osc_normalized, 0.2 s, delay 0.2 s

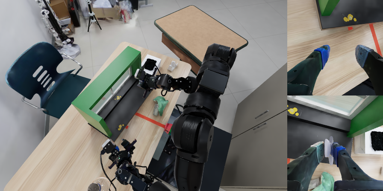R 297 -105 194, 71 -17 -68, 4 -96 29, 10. L 242 221 135, 51 -50 -70, -34 -87 37, 40. Camera 66 328 902, 22 -45 -87, -90 -44 0

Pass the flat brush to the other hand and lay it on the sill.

[-0.043, 0.053, -0.054, -0.278, -0.041, 0.251, 1.00, -0.008, -0.160, 0.021, -0.013, 0.047, -0.027, 0.12]
